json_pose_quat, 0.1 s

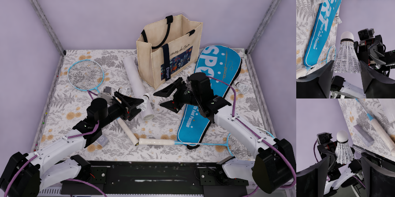R 267 -34 237, 46 76 -46, -35 -33 -88, 60. L 249 52 219, 68 -70 -22, 14 -16 98, 48. Camera -176 -14 975, 51 4 -86, 2 -100 -3
{"right": {"position": [0.267, -0.034, 0.237], "rotation": [0.507, -0.808, 0.281, -0.106], "gripper": 0.060}, "left": {"position": [0.249, 0.052, 0.219], "rotation": [0.579, 0.723, 0.290, 0.240], "gripper": 0.048}}

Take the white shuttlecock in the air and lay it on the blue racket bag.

{"right": {"position": [0.284, -0.010, 0.228], "rotation": [0.509, -0.804, 0.286, -0.113]}, "left": {"gripper": 0.040}}
